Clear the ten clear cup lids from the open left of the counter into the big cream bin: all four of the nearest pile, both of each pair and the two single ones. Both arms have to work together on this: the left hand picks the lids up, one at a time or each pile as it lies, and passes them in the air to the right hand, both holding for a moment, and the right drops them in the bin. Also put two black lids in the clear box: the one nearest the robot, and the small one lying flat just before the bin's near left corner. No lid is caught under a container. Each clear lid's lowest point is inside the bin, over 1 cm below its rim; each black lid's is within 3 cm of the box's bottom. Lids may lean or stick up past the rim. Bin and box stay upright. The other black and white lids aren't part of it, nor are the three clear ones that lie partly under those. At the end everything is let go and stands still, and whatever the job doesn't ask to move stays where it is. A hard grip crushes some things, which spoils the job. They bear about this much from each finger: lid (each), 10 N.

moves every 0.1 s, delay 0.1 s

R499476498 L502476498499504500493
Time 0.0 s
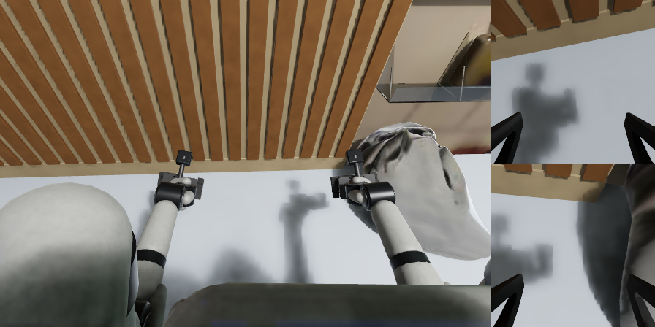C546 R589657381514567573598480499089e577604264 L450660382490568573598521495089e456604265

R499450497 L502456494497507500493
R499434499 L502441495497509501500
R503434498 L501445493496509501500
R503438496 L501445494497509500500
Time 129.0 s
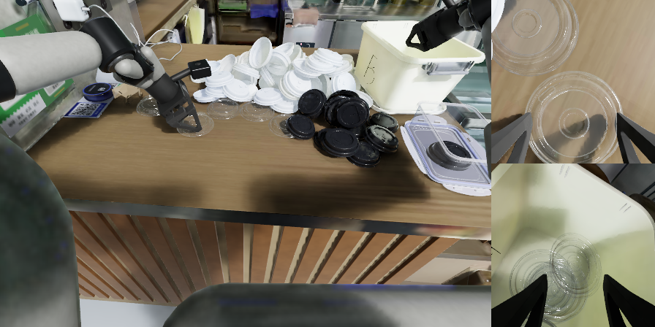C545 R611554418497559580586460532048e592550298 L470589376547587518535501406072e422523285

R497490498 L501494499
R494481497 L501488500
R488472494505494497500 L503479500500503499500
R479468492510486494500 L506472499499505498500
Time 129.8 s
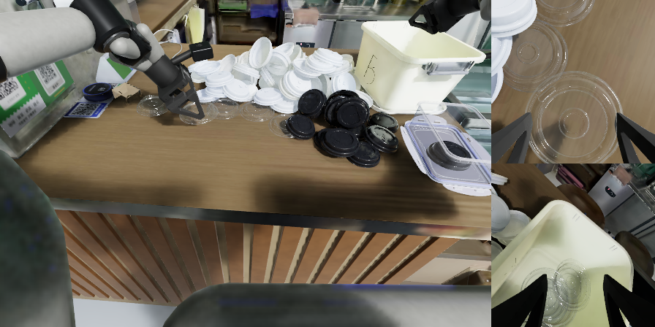C545 R602539413485547587574446541048e599556292 L474578375552585513528497404072e423520285

R473498480510484493500 L525477500500507497500
R474501480509484493500 L525477500500507497500
R473505480509483493500 L526478501500507496500
R472504479510483493500 L525480500500506496500
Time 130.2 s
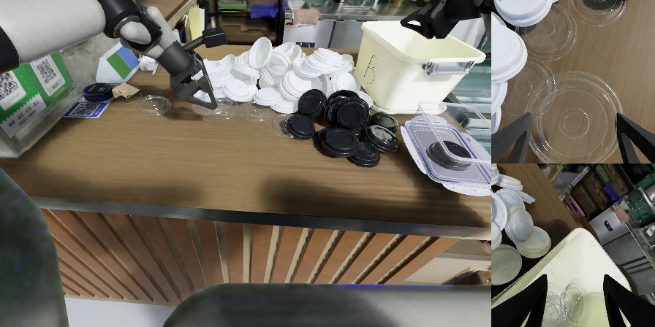C545 R592537406470536588558433547048e602564284 L483572375557582508520496402072e425519288

R473505479510484494500 L526482499500506496500
R472507479509483494500 L527482499500507497500
R474507478509484493500 L527482500500507497500
R474506478510484493500 L527482500500507496500e509504511
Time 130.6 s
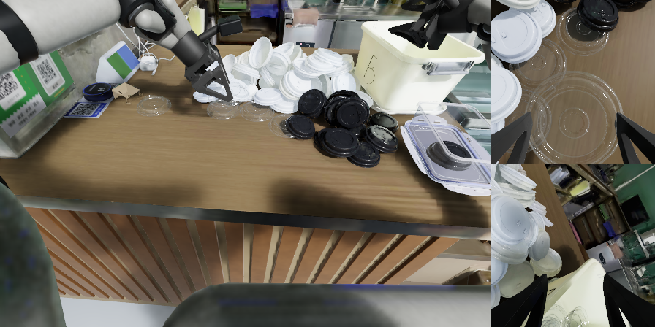C545 R581538398454527584540421547048e603571278 L492567375561579503513494401072e428519291

R472506478510483493500 L527483500500507496500e509504511
R473507478510483493500 L527485499500506497500
R474507478510484493500 L527491497498506497500
R475507479510484494500 L526489498498507497500
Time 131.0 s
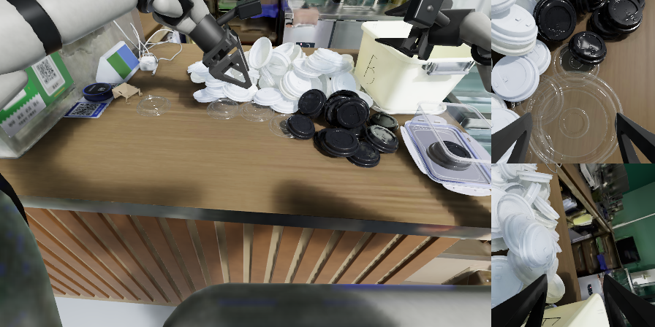C545 R570539390438521575521411541048e604574274 L503560375566575499504495400072e432520295

R475507479509484494500 L526488499499507497500
R475509480509484494500 L527486500500506497500
R474511480509484494500 L528485499500507497500
R474511481509484494500 L528485500500507497500
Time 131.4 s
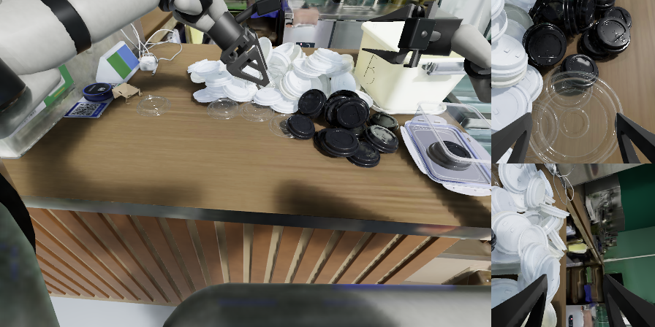C545 R560541382424518563503405531048e604575274 L513558375569572492497492400072e437522299

R474509482510484493500 L528485500501507497500
R473507483511484493500 L528486499500507497500
R472504486511484494500 L528485499500507497500
R470506488511484494500 L528485500500507497500
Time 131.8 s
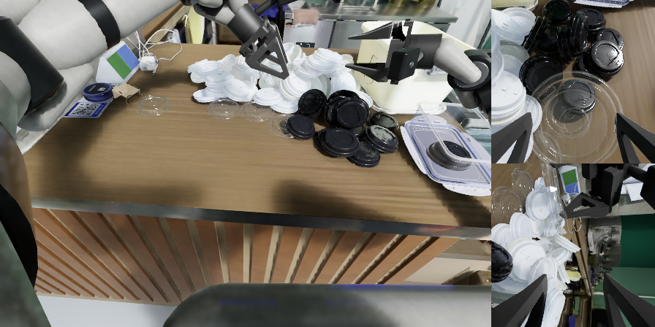C545 R549546375414519547488402517048e603574276 L523555375572568486488492401072e444523303

R470506495507491497500 L524487499500507497500
R473504501503497500500 L519489498500506497500
R477505503 L513491499501504498500
R485502500 L507493499
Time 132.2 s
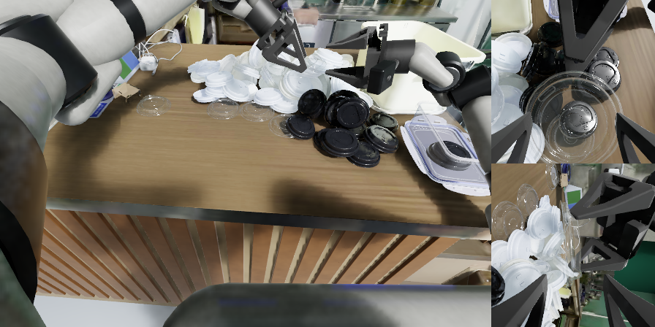C545 R539549374410520539482402508048e599574281 L531552375573565481481492402072e450524306

R488501501 L503496498
R487501502 L500496499
R486503502 L500497499
R489500502 L500497499
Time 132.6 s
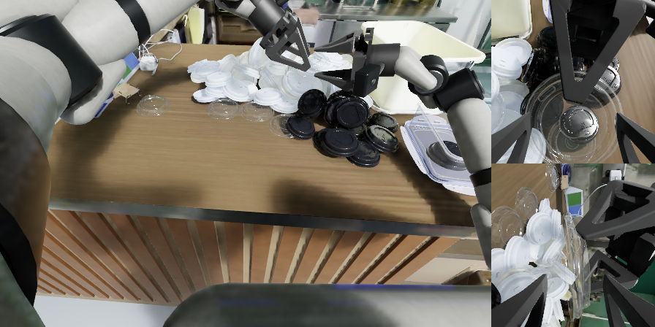C545 R535551375410520539482402508048e596576282 L532551375574565480480493402072e451524307

R491499501 L500496499
R491500502 L500497499
R491501502 L500497500
R491500502 L500498500
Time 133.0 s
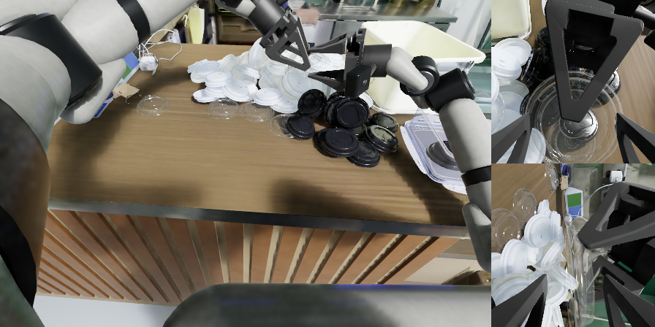C545 R532552376410519539482402508048e595577283 L532551375573565480480493402072e451524307

R495499501500500500482
R497499501500500500482
R498499500500500500476 Le502494499
R497499500500499500487 Le502493499
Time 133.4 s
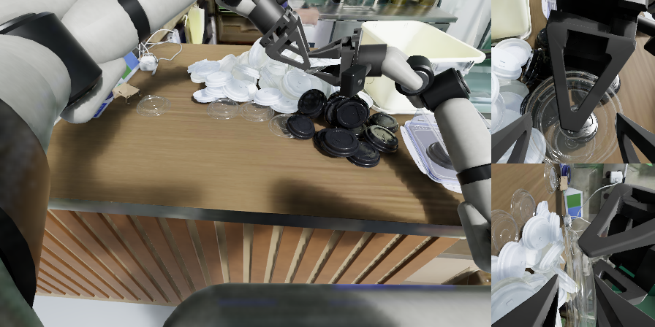C545 R531552376410519539482402508025e594577284 L532550375573565480480493402072e451523307

R497499500500499500488
R498500500
R499501499
R499502499
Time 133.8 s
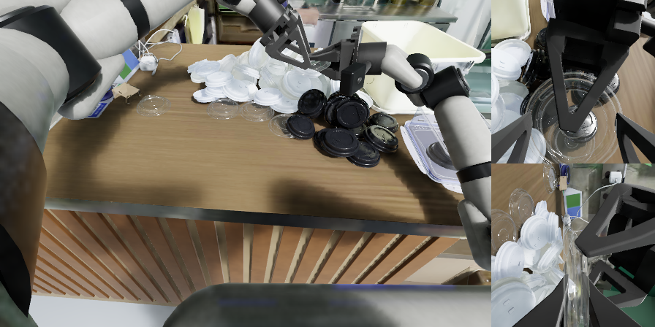C545 R530551377410519539482402507011e594576284 L532550375573565480479493402072e451522306

R499501499
R498501499
R498500499
hold
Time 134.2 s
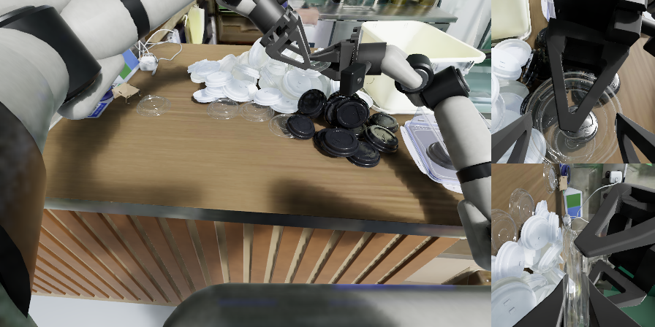C545 R530551377410519539482402508011e594576284 L532550375573565480479493402072e451522306

L500498500
hold
L501498500500500500511
R499499499 L501498500500500500511
R508495501497505502500 L492498502499496502507
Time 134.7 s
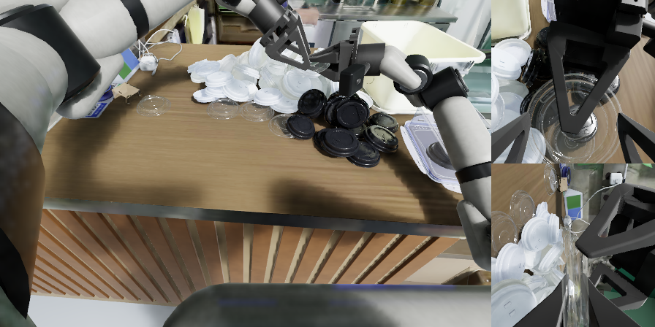C545 R530552376410520538482402508010e594576284 L532550375573565480479493402079e451521306

R517492504495510503500 L484499503499491503500
R524489505494512503500 L471498505499488504500
R527492508493512503500 L464501504499488505500
R527491508493512503500 L461504504499487505500
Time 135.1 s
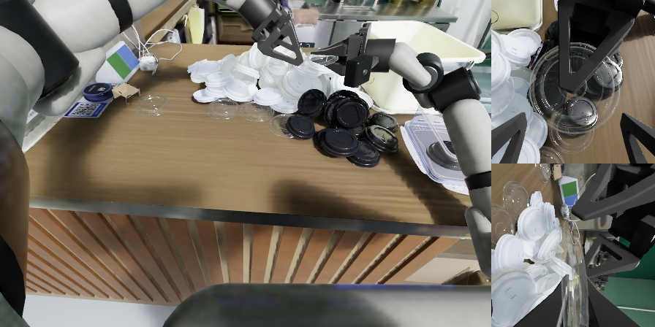C545 R535548378414518547488402515010e596578281 L526548377573567488491492401082e447519304

R526491509493511503500 L461505503499488505500
R526491509493511502500 L462506503499488505500
R527492511493512502500 L462507503499488505500
R527491510494512503500 L463508502499488505500
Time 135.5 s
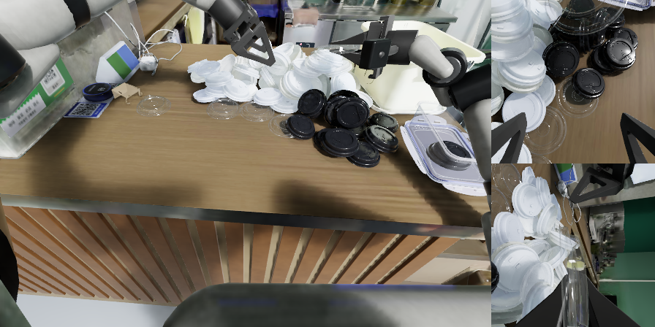C545 R545545382421519558495404526010e599578277 L511550379570571501509492401082e439517298

R526493511493511503500 L463508502499488505500
R526494511493511503500 L463508502499488505500
R526492511494511503500 L463509502499488504500
R526491511494511503500 L463510502499488504500
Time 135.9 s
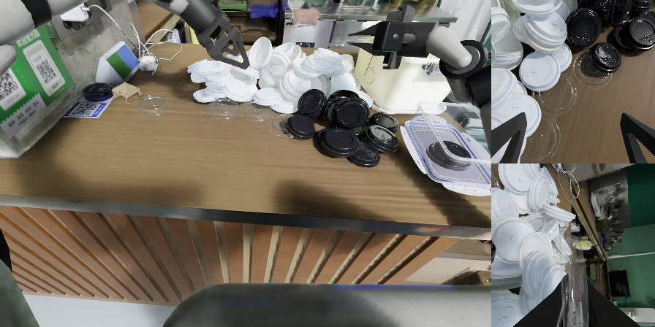C545 R555543386429521567505406535010e600577276 L497552381565575512526493404082e433515293

R526493512493512503500 L463511502498488505500
R526492512494512502500 L463513502498488505500
R526491512494511502500 L465513502498489504500e489505492
R526490512494511502500 L464513501498488504500e489506492
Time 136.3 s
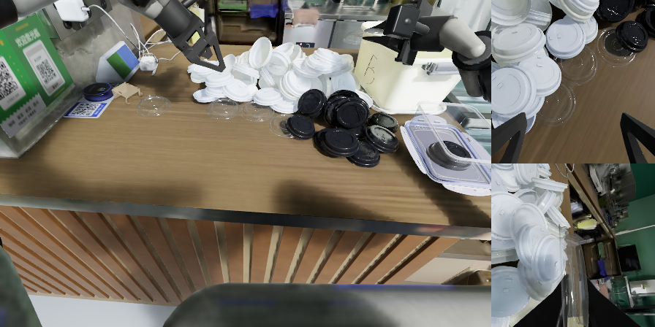C545 R565542391439525575515411543010e601576276 L483555383558579522542495409082e429514289

R527491513494512503500 L463516502498488504500
R530494514494512503500 L463516502498488504500
R530495514494512502500 L464516502498488504500
R531494514494513502500 L464517502498488504500
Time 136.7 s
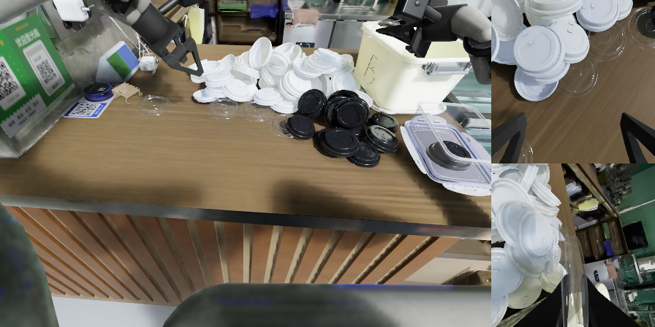C545 R574540396448530580525416547010e602573278 L469558385549582531556498417082e426515287

R529494514494512503500 L462518503498487504500
R529496514493512503500 L462519503498487504500
R528498513493512502500 L463519503498487504500
R527497513493512502500 L464520503498487504500
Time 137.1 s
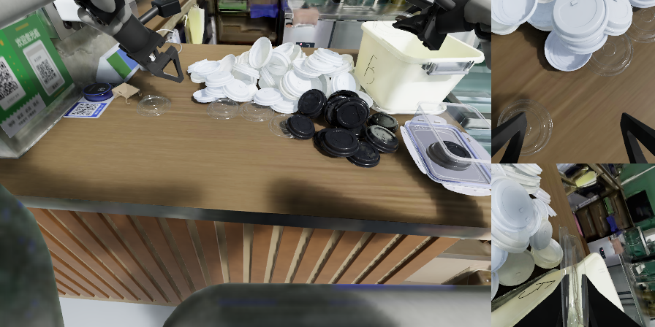C545 R584540401460535585537421550010e602569281 L456564387538584538569501428082e424516285

R528497513494512503500 L464521504498487504500
R528497512494512503500 L467523505498488503500
R526498511494511503500 L472524505498489503500
R517497507496507502500 L484519503498493502500
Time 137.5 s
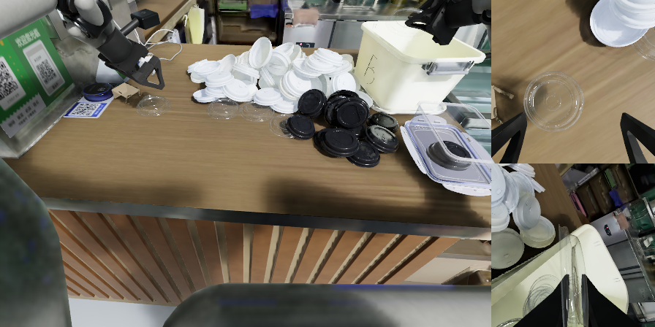C545 R594540406472541587547427550010e603564284 L442570390526586543580505441082e424518286

R516497507496507502500 L493518504498493501500
R518500508496508502500 L495517506498492502500
R520500507496508502500 L496519504498493502500
R512497504498505501500 L500516501498497500500e501512506
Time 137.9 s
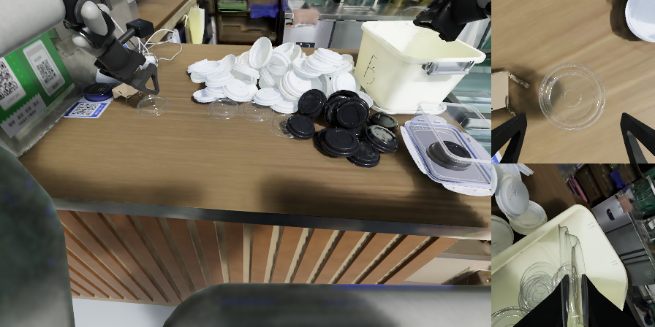C545 R601541409479546586553431550010e602560286 L437575393518587545586508450082e425521288

R509497503498504501500 L501513501e500511504
R509499503498504501500 L502512501498500498500
R511500503498505501500 L506513501
R510500503498504501500 L505512501
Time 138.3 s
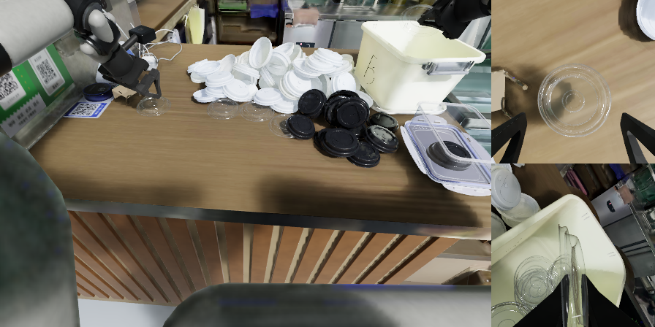C545 R604541410482548586556433549010e602558288 L437578394518587545587507452082e425524290

R510499503498504502500 L504512501499500498500
R510498503498505502500 L504512502
R508498503498504501500 L503511501499500498500
R505498502 L502508500
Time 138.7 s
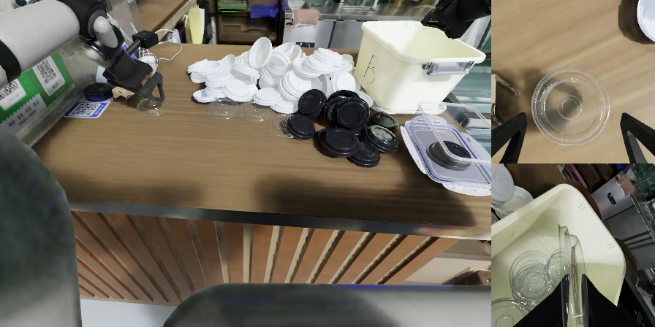C545 R607542411485550585560436548010e602556289 L438581395519587545587505452082e426526291

R504498500 L501505500
R503498499 L500504499
R503498499 L501504499
R503498499 L501504499
R503498499 L500504499
R503498499 L501503499
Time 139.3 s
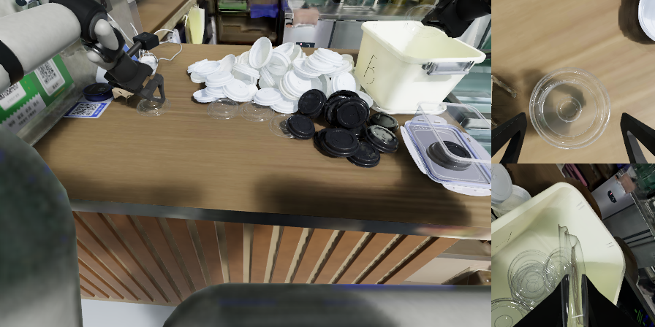C545 R607542412486551585560436548010e601555289 L439582395520587545587505452082e426527291

R502498499 L501502500
hold
hold
hold
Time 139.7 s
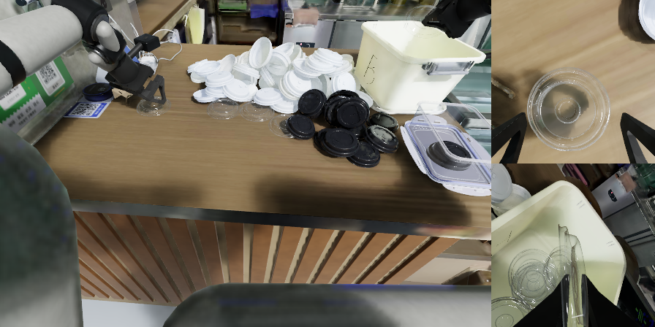C545 R608542412486551585560436548010e601555290 L439583395520587544587505452082e426527292

hold
R504507504498506505500 L497505502499500499500
R507515509496512510500 L495510504499500498500
R506519512495514512500 L498512505500500497500
R502522512494514512500 L503511505500501497500
R503519512494514511500 L505509504500501498494
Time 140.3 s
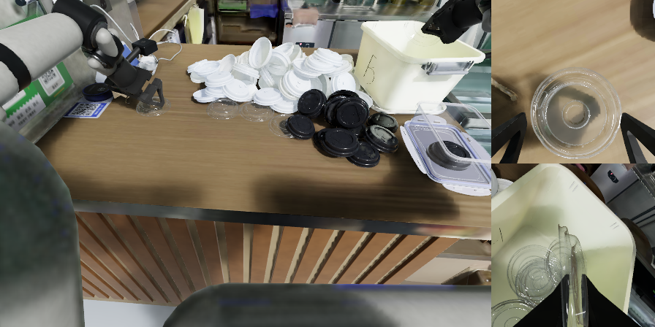C545 R611548414493555583575448540010e597555293 L437586397522587544588502452082e427529293

R504517512494514511500 L504507504500500498494
R501509508497508507538 L503503502500500499491
R497501504500502502538 L501501501500500500495
R498498502501500500525
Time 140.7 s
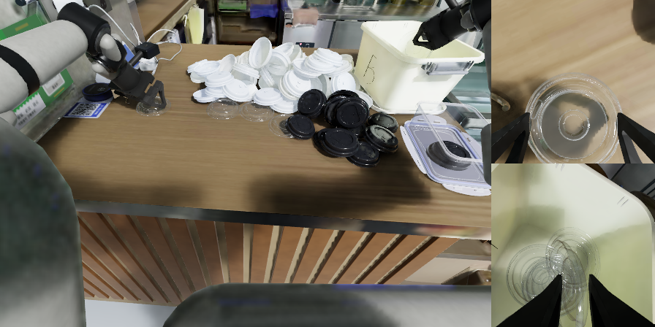C545 R613554417498560580586461532032e592552299 L438589398524587544588500452074e428530294

R500498501500500500506
hold
hold
hold
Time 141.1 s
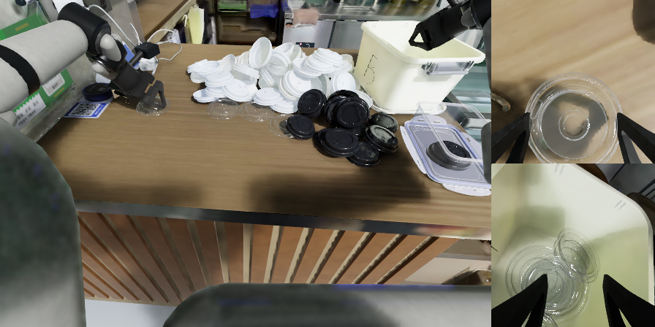C545 R613553418498559580586460531047e592552299 L438589398524587544588501452074e428530294

R497492499 L501494500
R494483497 L501488500
R487474494505494497500 L508476498501505499500
R482470492509487494500 L515467497501510497500
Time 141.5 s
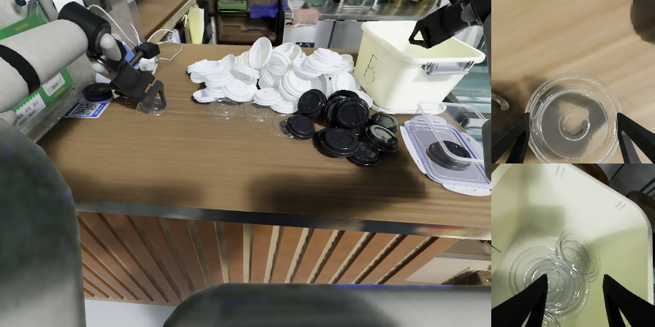C545 R611550417498559581586460531047e592551298 L439588398525587543587499451074e428530294

R480477489510484493500 L521464497502512497500
R483490485508486494500 L524468496503512497500
R478496484508485494500 L531476494502513497500
R475494483509485494500 L531480493501512497500
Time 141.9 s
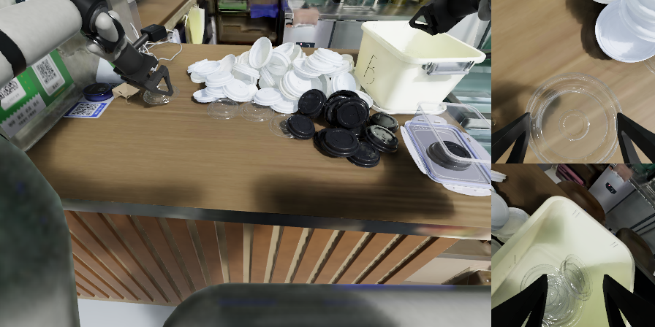C545 R603540413486548587575447541047e597557293 L448577396535585539579496438074e427525292

R476497482509485494500 L532480493502512497500
R476500481509485493500 L533480493502512497500
R476503481509485493500 L533482492502512497500
R475503481509485494500 L534483492502513497500
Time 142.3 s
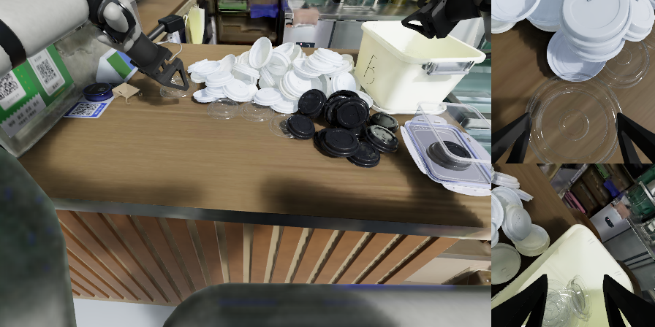C545 R593537407472537589560435546047e600565286 L460572393545583534567494426074e427523292

R475503481509485494500 L535484491501513497500
R475504480509484493500 L535484492501512497500
R475504480509484493500 L538484492502513497500e503502504
R476505480508485494500 L539485492502514496500e503503505
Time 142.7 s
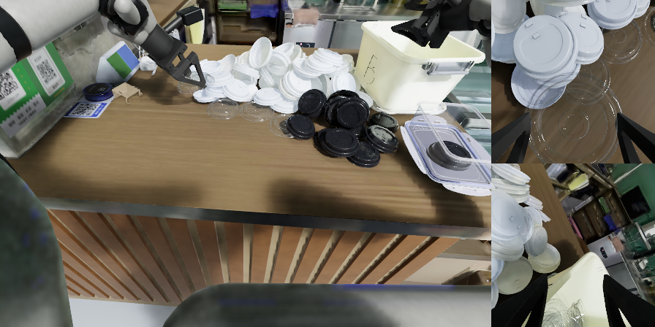C545 R583537400457528586544423547047e601572280 L473567389554580526554491416074e428522292

R475505479509485494500 L537485492502513496500
R475505479509485493500 L535490491501512497500
R476505480509485493500 L538489491501513497500
R476504480510485493500 L539489491501513496500
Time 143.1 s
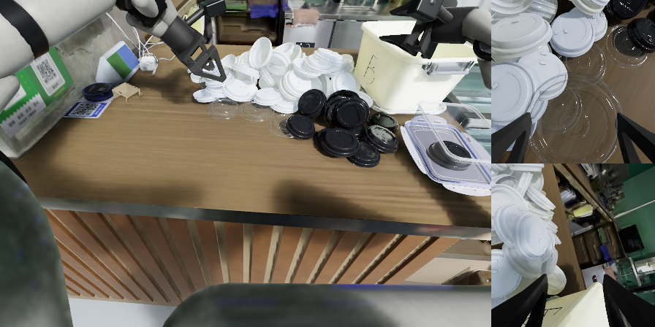C545 R573539392442522578527414544047e602575276 L487563386562577518539490409074e430523294

R477505480510485494500 L538486491502513497500
R477508481509485494500 L537486491502513497500
R478510482508486494500 L538486491502513497500
R476509482508485494500 L538487491501513497500
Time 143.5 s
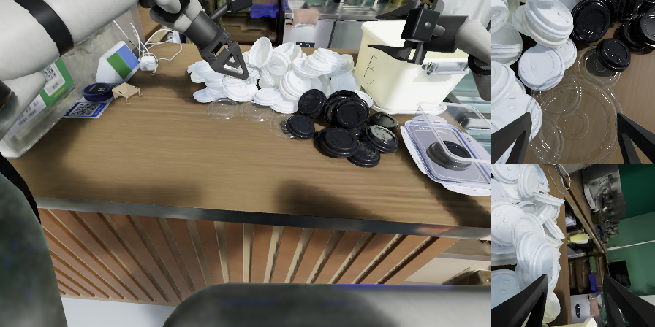C545 R564540384429518568509407535047e602577274 L501559383568573508523490403074e434523297

R476508482509485494500 L536487492501513497500
R476508483509485494500 L535487493502512496500
R475506483510485494500 L535487492502512496500
R475504485510486494500 L535488492501512497500
